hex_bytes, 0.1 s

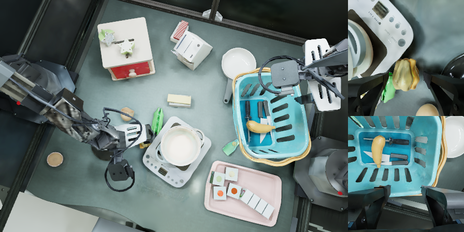R 312 526 197, -1 100 8, -9 -9 99, 46. L -93 685 90, 41 91 2, -90 41 -13, 62. Camera 719, 1 97 23, 100 -1 0

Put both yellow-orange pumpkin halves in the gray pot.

8008008008008008004448047FF7F980280280A109
